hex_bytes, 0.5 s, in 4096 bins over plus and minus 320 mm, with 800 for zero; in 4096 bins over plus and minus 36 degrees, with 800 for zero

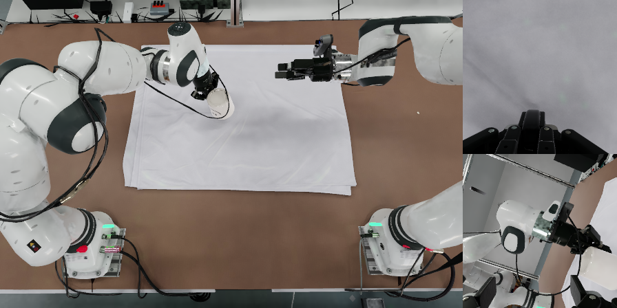R 137 740 571, -100 6 0, 5 93 37, 89. L -95 954 615, 17 99 -2, 68 -10 72, 17. Camera 1035, -1 93 36, 100 1 0

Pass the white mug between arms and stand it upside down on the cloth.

80080080080080080000A8547B08748B68B7806FFD
